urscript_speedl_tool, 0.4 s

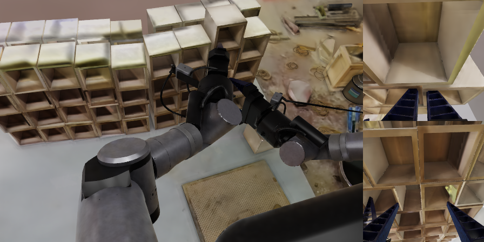R 178 633 583, -52 7 85, 2 100 -7, 90. L 126 496 625, 8 0 100, 0 -100 0, 14. Camera 806, 3 81 59, 100 -4 0

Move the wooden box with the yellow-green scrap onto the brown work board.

speedl(in_tool([0.004, -0.001, 0.034, 0.00, 0.01, 0.00]), a=5) # right
rq_move(172) # right
speedl(in_tool([0.000, 0.000, 0.000, 0.00, 0.00, 0.00]), a=5) # left
rq_move(255) # left
